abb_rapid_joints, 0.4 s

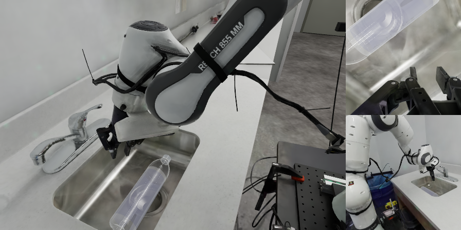R joints 3 19 8 -122 -2 158 51, 632 126 35, 27 9 -96, 60 76 24, 34. Camera 347 478 460, 29 -77 -57, -93 -36 0
MoveAbsJ [2.9,18.9,7.8,-122.4,-2.3,158.4,51.5], vmax, fine, tool0;
g_MoveTo 34.1;

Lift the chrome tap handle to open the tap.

MoveAbsJ [2.3,15.6,5.7,-127.8,-14.4,170.1,34.9], vmax, fine, tool0;
g_MoveTo 17.7;
